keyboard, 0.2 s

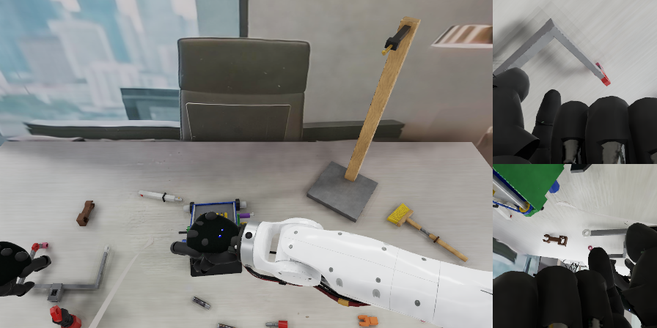R -114 583 284, -48 85 -21, 72 24 -65, 22, tips -16 -132 191, -8 -160 191, -19 -117 104, -8 -115 99, 5 -116 88. L -463 648 273, 8 99 12, -1 -12 99, 20, tips -16 142 198, -11 164 190, -13 122 113, 1 121 103, 13 122 90. Camera 695, 0 73 69, 100 0 0

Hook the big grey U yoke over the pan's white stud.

R> a2 f2 s1 i1 q1 l2 x1 L> z3
